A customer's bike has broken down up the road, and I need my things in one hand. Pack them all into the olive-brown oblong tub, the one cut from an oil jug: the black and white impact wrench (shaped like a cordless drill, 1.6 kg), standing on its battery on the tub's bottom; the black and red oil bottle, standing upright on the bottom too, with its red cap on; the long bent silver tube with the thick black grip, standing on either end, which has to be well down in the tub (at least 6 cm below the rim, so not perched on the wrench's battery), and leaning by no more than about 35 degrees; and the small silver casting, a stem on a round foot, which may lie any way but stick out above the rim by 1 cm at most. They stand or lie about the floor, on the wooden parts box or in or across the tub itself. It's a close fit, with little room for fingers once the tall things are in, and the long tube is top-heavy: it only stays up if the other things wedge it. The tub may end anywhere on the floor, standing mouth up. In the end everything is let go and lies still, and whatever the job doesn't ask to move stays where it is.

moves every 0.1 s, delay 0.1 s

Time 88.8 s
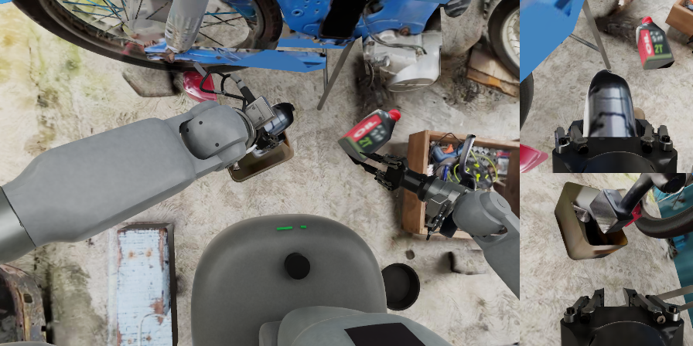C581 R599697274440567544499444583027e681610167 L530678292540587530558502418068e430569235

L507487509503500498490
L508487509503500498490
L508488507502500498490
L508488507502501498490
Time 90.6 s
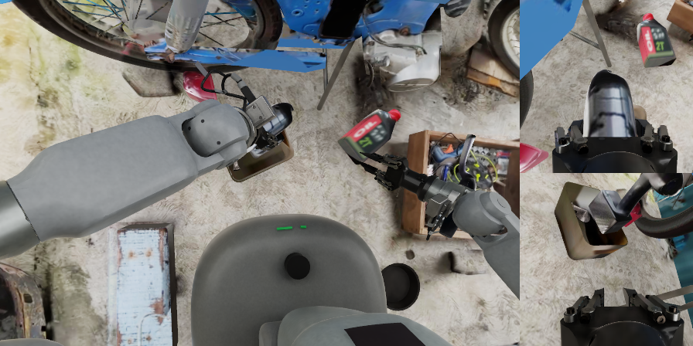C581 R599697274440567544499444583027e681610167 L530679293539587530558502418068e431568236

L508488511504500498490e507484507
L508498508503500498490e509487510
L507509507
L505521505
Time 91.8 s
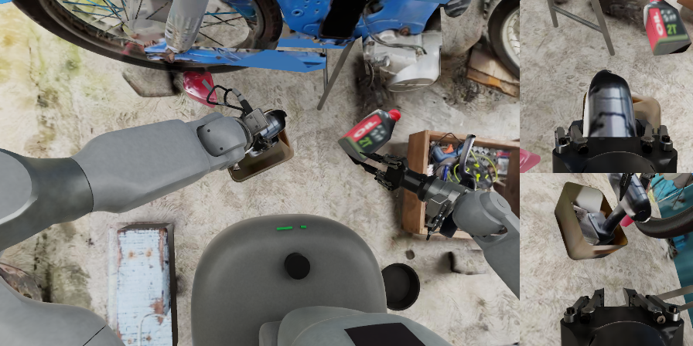C581 R599697274440567544499444583027e681610167 L531701295539587531557504418068e440576245

L498492516502500498490
L499490515504500498490
L500488514505500499490
L503488511504499500490
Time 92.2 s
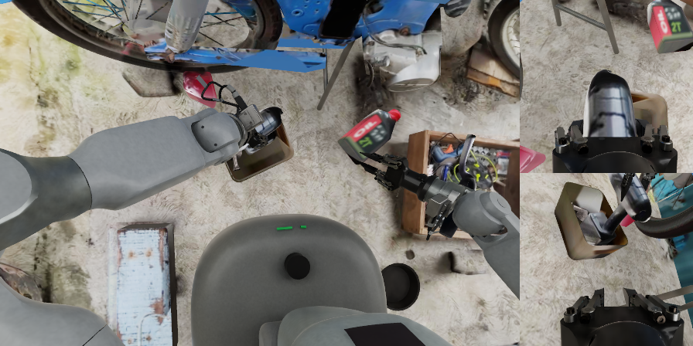C581 R599697274440567544499444583027e681610167 L528703297539586532557504418068e440576245

L506488510504499500490
L507491510504500499490
L507493511503500498490
L506494511503500498490
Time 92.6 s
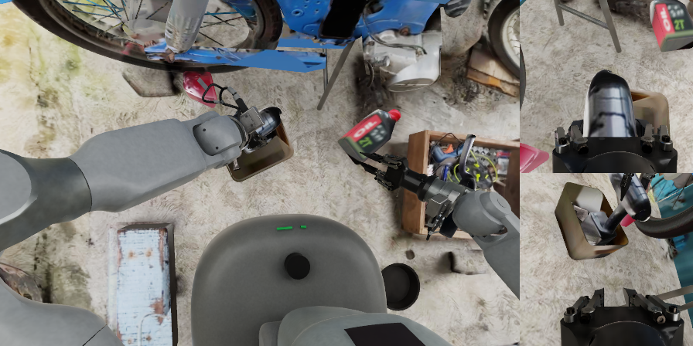C581 R599697274440567544499444583027e681610167 L527703297538586533557507418068e440576245

L505494510503500498490
L505495508
L503496507
L502497504501500500490
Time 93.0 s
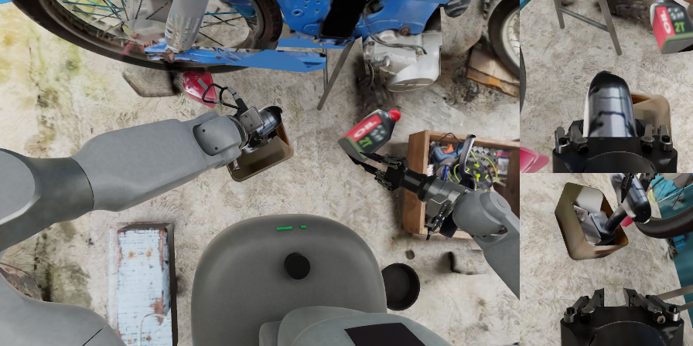C581 R599697274440567544499444583027e681610167 L528703298539586534557507418068e440577245

L501499502
L499500500500499500490
L498501498499499500490
L498501498499500500520
L499501499499500500520
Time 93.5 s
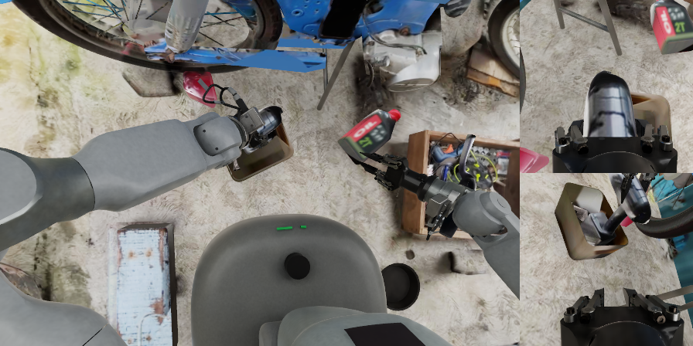C581 R599697274440567544499444583027e681610167 L528703298539585535557507418068e440577245

L495493496500500500517
L492485493500500501505
L491481492
L493480491
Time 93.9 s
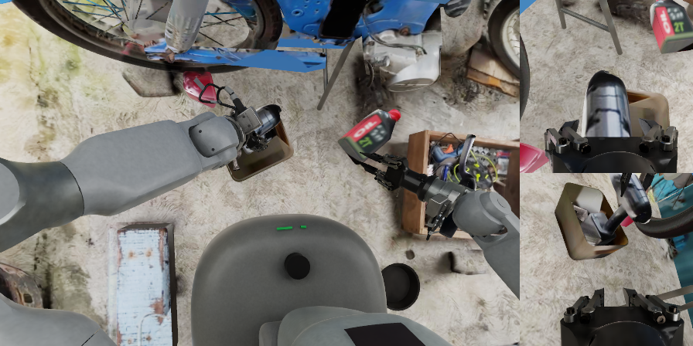C581 R599697274440567544499444583027e681610167 L526700297538586535557508418086e438575243

L491481490
L492481490
L496489493
L499496496
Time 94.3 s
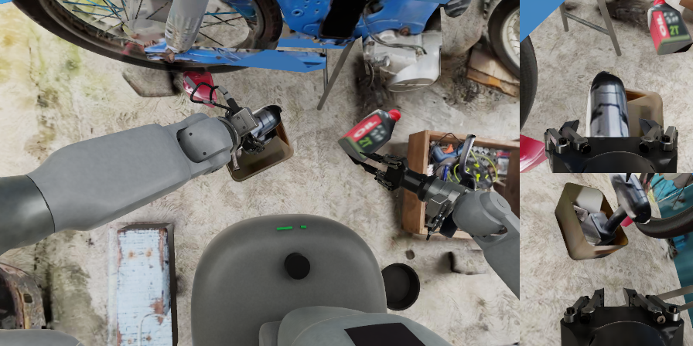C581 R599697274440567544499444583027e681610167 L523692295538586535557508418086e433570239

L499500497
L499501498
L499501498
L499501498
L499501498
L499501498
L499501498
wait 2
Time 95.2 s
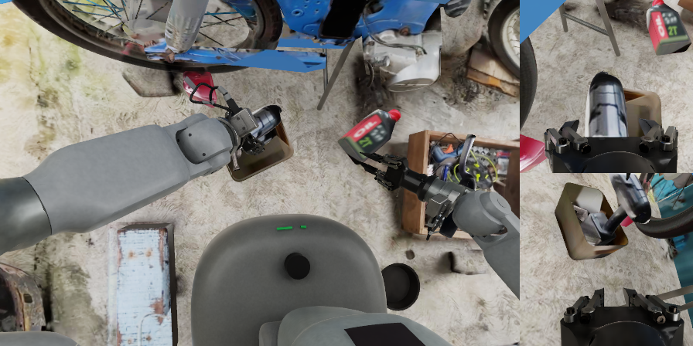C581 R599697274440567544499444583027e681610167 L523692294538586534557507418086e433570238

hold
hold
R510506507500498491540 L491489496
R519513515501496482540 L483478491
R531519529502495477531 L467481490501500498500
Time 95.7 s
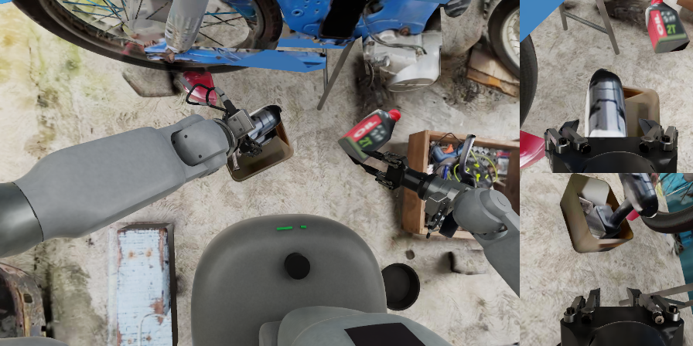C581 R603699276446572543492445583047e681612169 L520689293538586534557507418086e430568235

R539527534500495475513 L455491487501502497500
R545532538498498474500 L443506488
R544534537496500474500 L444511493501499498500
R543535536495499473500 L443519495502497499500e484511463
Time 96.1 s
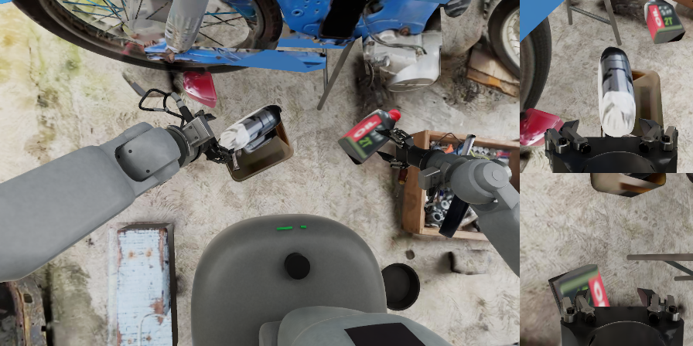C581 R621708289475589538467455583069e677618183 L501687288541584534555506417086e420566219

R543535536495498471500 L443525496502495500500e488514469
R540535535495495469500 L449530497502495500500
R537535533495493468500 L451533500502496501500
R532539528495492473500 L457534498502498503500
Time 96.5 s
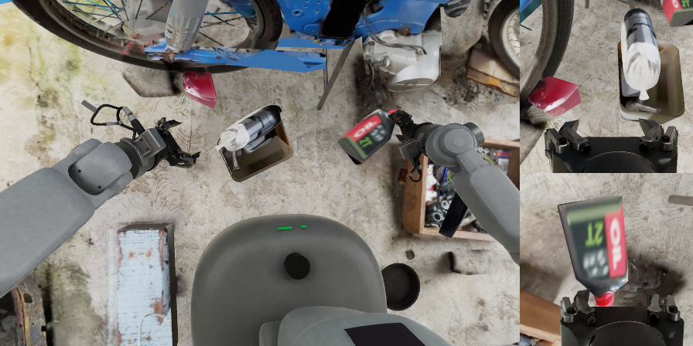C581 R641720305516594532448481583069e667627201 L480698287540583539560508420086e415570209

R528542524496493478500 L461533498502499504500
R522539516498497488500 L472527500501500503500
R513534510498499496500 L476523501501500503500e502512504
R509518504 L487511502e500509500
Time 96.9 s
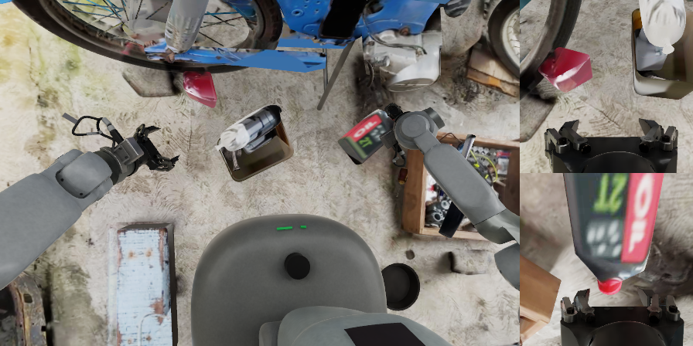C581 R652735314537588530439499579069e656632214 L466711286537584541560512421086e416573211

R502506501 L496502504
R499501502 L500497505
R499500502 L501498504
L502498503
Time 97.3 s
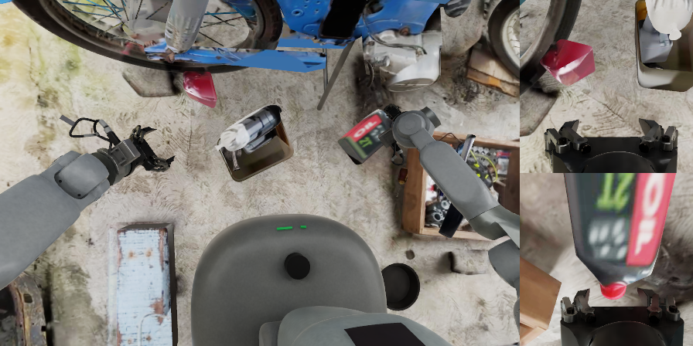C581 R653738314538588529439500579069e653633216 L463713286535584541560513421086e416575211

L501498503
L501498503
L502498503
L502498503
L501498503
L501498503
L501498503
L501498503
R504509503 L501498503
R507518506 L501499503
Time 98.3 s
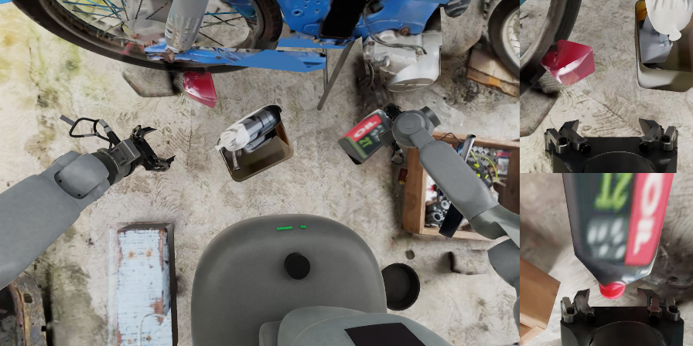C581 R653738315537588529439500579069e652633217 L464713286536584541560513421086e416575211

R509522506 L501499502
R509522506
R508517505
R507513502
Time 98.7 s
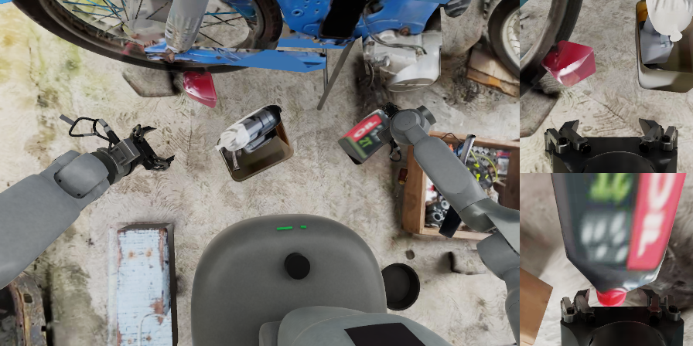C581 R656745318537588529438500579069e648635220 L464712287536584541560513421086e416575211

R503507501500501500460
R501503500500500500460
R500501500500500500460
R501502497499500500460
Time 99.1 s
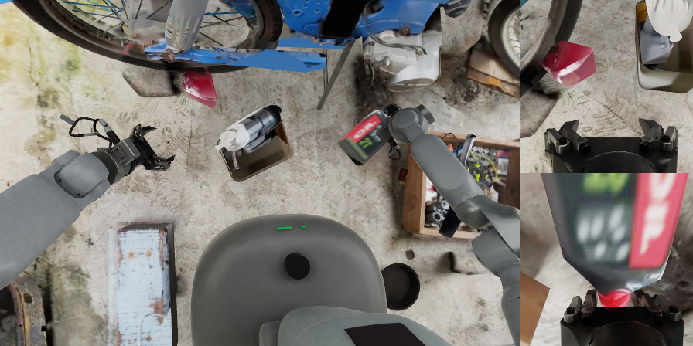C581 R658748319538588530439500579045e646635221 L464712287536584541560513421086e416575211

R500502497499500500460
R500502497500500500460
R501502497
R501503496
R500503496
R500502496
R501502496
R501503497
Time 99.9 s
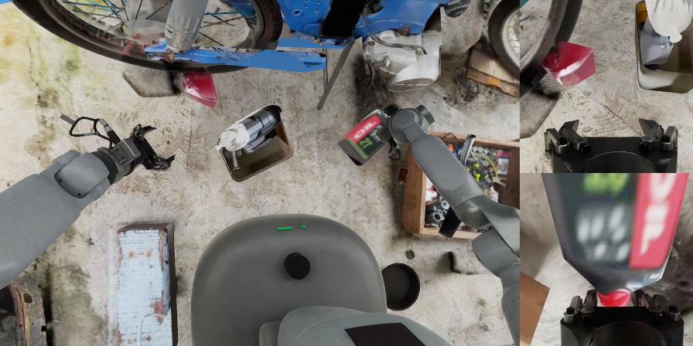C581 R658748319538588530439499579044e646635221 L464712287536584541560513421086e416575211

R500503497
R500502497
R500502497
R500502497
R500502497
R500502497
R501502497
R498496497498498501490
R496489498498496502490
R494477498499497502490
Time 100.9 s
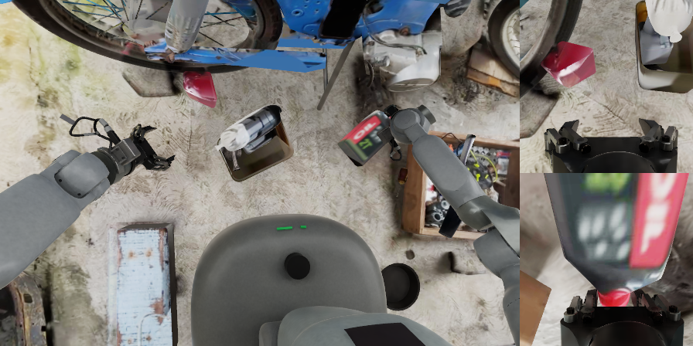C581 R657747318536589529437500578044e647634220 L464712287536584541560513421086e416575211

R494466499
R489458498500499502490
R485453496500499503490
R480452492500499503490
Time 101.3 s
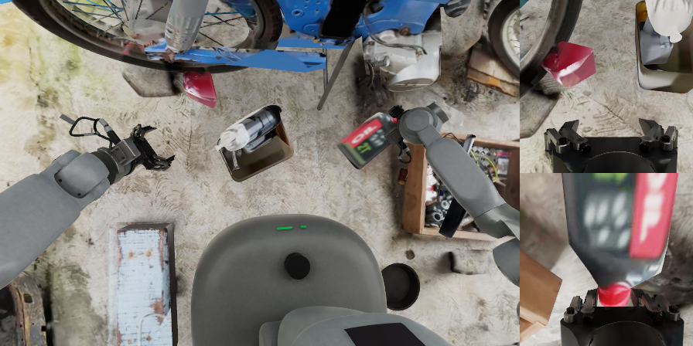C581 R654735314534590526436502577044e655631216 L464712287536584541560513421086e416575211

R478452489500499503490
R473454485500499503490
R470456482500499503490
R467461478
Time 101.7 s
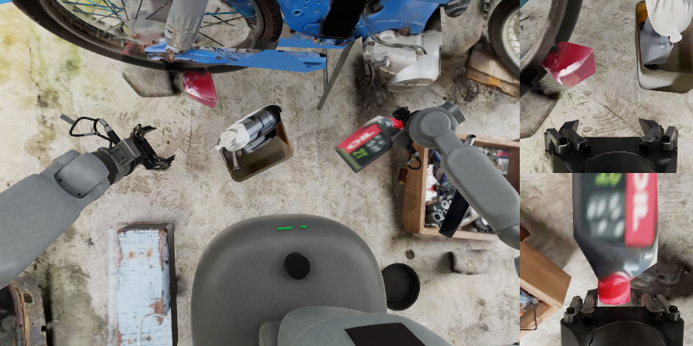C581 R646719306531592524436502577044e663627211 L464712287536584541560513421086e416575211

R465464475500499503490
R462470472499499503490
R460475471500499503490
R460483470500499503490
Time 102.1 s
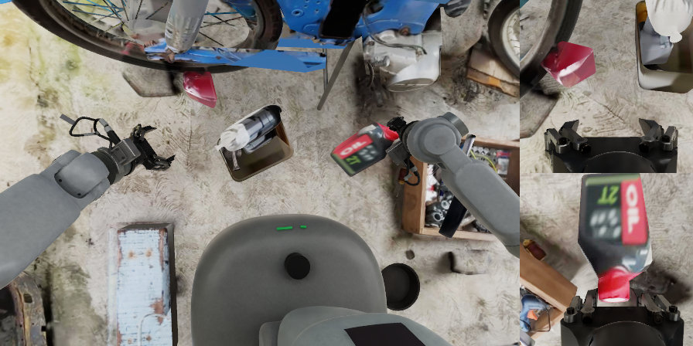C581 R632706295529593522436502577045e666625209 L464712287536584541560513421086e416575211

R460488469499499503490e506485513
R463494472499499503490e509475524
R467499473499497502490
R473503478499498502490
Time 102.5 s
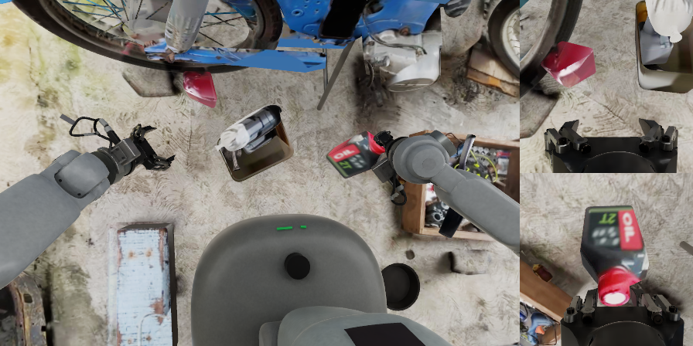C581 R619702284527594521437501578045e668621213 L464712287536584541560513421086e416575211

R477505481498498502490
R485505489
R491505494
R494504496
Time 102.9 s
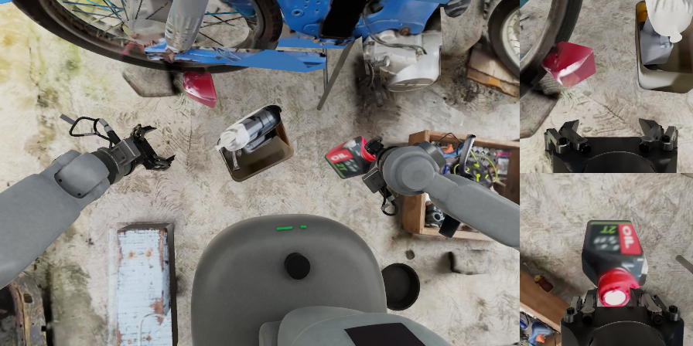C581 R613702279526595520436501577045e668617217 L464712287536584541560513421086e416575211

R494504497
R495504497
R495504497
R495504497
R495504497
R495504497
R495504497
R495504497
R495504497
R495504497
R495497497
R495490497
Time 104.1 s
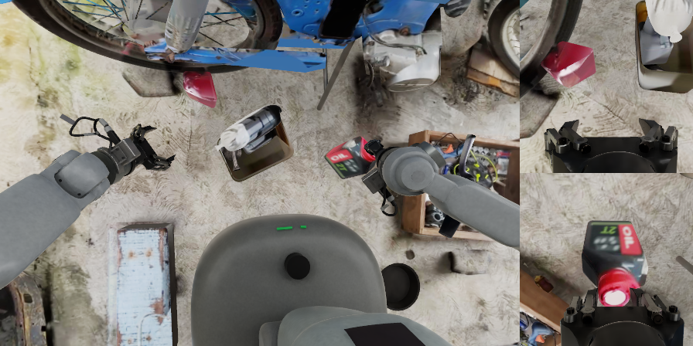C581 R612702278525595520436501577045e668616217 L464712287536584541560513421086e416575211

R494481500501494501490
R493473504503489501490
R482468502504481504490
R472466498503473506490e517471500
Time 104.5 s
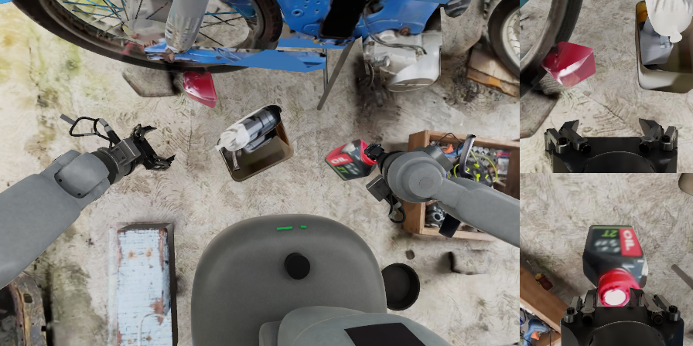C581 R609696276521595522427501568044e671610219 L464712287536584541560513421086e416575211

R463465494503469507490e515470502
R460465493503468506490
R452465491502470507490
R445463492502472508490
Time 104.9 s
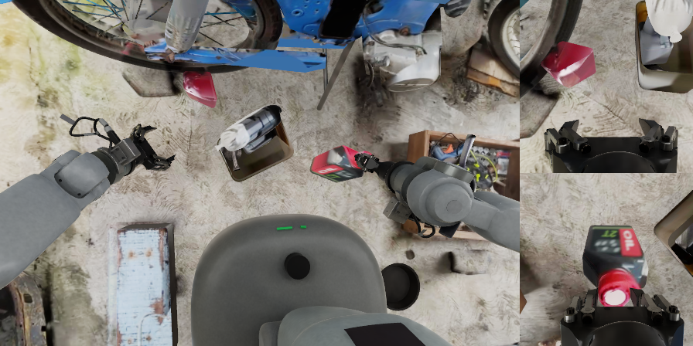C581 R597686273504596528407494535044e676602218 L464712287536584541560513421086e416575211

R441462498503476506490
R439462501504480504490
R434465506506481503490
R432468507508482501490
